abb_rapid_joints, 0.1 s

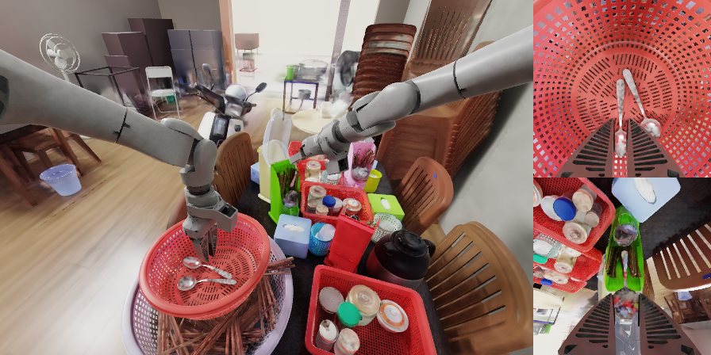R joints 74 -33 -146 -96 -54 9 7, 723 -81 347, 62 37 -69, -51 86 0, 41. L joints -63 41 137 -111 -31 31 -54, 436 199 180, -9 4 -99, -92 37 10, 20. Base. Camera 53 25 746, 81 1 -58, 1 -100 1
T_ROB_R: MoveAbsJ [74.2,-33.1,-146.4,-95.7,-54.1,9.2,6.8], vmax, fine, tool0;
T_ROB_R: g_MoveTo 40.7;
T_ROB_L: MoveAbsJ [-63.1,41.0,137.1,-111.1,-31.3,31.2,-54.0], vmax, fine, tool0;
T_ROB_L: g_MoveTo 20.3;
Set_base [0.0,0.0,0.0];

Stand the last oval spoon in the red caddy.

T_ROB_R: MoveAbsJ [72.3,-33.0,-146.6,-94.5,-55.4,7.4,5.6], vmax, fine, tool0;
T_ROB_R: g_MoveTo 0.0;
T_ROB_L: MoveAbsJ [-61.7,40.7,137.3,-110.5,-31.0,31.2,-52.9], vmax, fine, tool0;
T_ROB_L: g_MoveTo 19.9;
